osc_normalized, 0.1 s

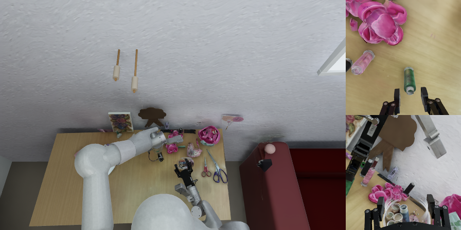R 379 -73 119, 95 31 4, 23 -79 57, 66. L 443 53 77, 0 0 -100, -91 -41 0, 33. Camera 43 -19 1314, 48 -1 -88, -5 -100 -1

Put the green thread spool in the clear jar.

[0.000, 0.000, 0.000, 0.000, 0.000, 0.000, -0.26, 0.003, 0.001, -0.024, 0.005, -0.005, -0.007, 0.08]
